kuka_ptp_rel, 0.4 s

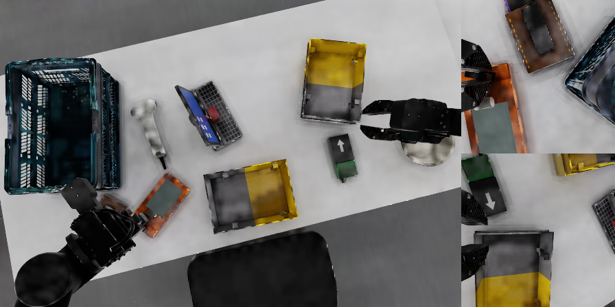R joints -14 -54 26 -100 5 32 52, 461 -319 139, 31 31 -90, 91 -35 20, 24. L joints -21 42 -35 -85 121 40 72, 362 274 47, 1 1 -100, 44 -90 0, 11. Camera 384 24 853, 11 -2 -99, -25 -97 -1

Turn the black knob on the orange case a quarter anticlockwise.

R: GRIP(23.3)
L: PTP_REL {A1 5.32, A2 -2.26, A3 4.68, A4 -3.71, A5 0.93, A6 -13.16, A7 4.14}
L: GRIP(22.3)
